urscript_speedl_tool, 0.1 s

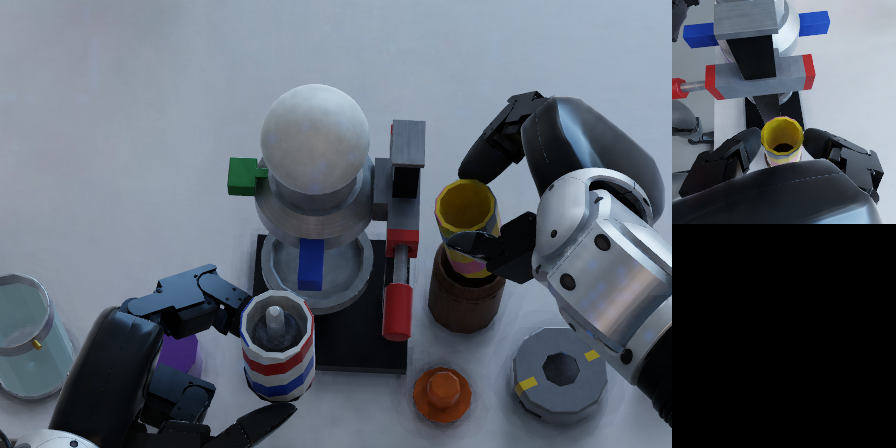R 86 732 390, -61 79 9, 17 1 99, 36, tips -15 53 128, -16 98 125, -50 35 57. L -31 704 273, 98 16 8, -9 1 100, 34, tips 7 59 126, 9 102 133, 44 38 56. Camera 863, 0 89 46, 100 0 0

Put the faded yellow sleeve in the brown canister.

speedl(in_tool([0.003, -0.004, 0.016, 0.00, 0.00, 0.00]), a=5) # right
rq_move(255) # right
set_thumb([0.000, 0.000, 0.000]) # right
set_index([0.000, 0.000, 0.000]) # right
set_middle([0.000, 0.000, 0.000]) # right
speedl(in_tool([0.000, 0.000, 0.000, 0.00, 0.00, 0.00]), a=5) # left
rq_move(255) # left
set_thumb([0.000, 0.000, 0.000]) # left
set_index([0.000, 0.000, 0.000]) # left
set_middle([0.000, 0.000, 0.000]) # left
